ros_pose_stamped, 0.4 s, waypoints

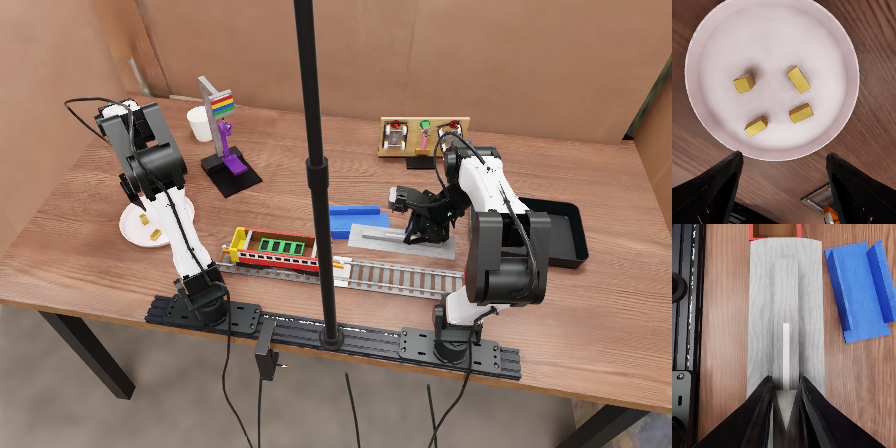R 184 -143 149, 1 48 -88, 100 -1 1, 18. L 235 460 97, 1 -3 -100, 71 -70 3, 61. Camera -472 -96 919, 65 11 -75, 17 -99 0
right_pose: {position: {x: 0.1837, y: -0.1431, z: 0.1493}, orientation: {x: -0.687, y: -0.683, z: -0.178, w: 0.173}}
right_gripper: {position: 0.0182}
left_pose: {position: {x: 0.2348, y: 0.4604, z: 0.0968}, orientation: {x: 0.923, y: 0.385, z: 0.000, w: 0.014}}
left_gripper: {position: 0.0613}

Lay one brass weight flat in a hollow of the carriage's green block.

right_pose: {position: {x: 0.1870, y: -0.1408, z: 0.1530}, orientation: {x: -0.680, y: -0.688, z: -0.182, w: 0.177}}
right_gripper: {position: 0.0144}
left_pose: {position: {x: 0.2356, y: 0.4768, z: 0.0891}, orientation: {x: 0.929, y: 0.369, z: 0.002, w: 0.000}}
left_gripper: {position: 0.0500}
